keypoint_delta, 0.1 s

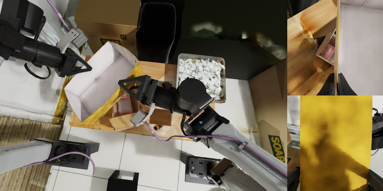R -47 416 137, -94 11 33, -15 -99 -8, 77. L -181 440 210, 62 78 7, 61 -43 -67, 4. Camera 701, 0 97 26, 100 0 0

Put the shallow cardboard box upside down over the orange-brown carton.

R499500501500496500501505501 L500499500519487479480514522
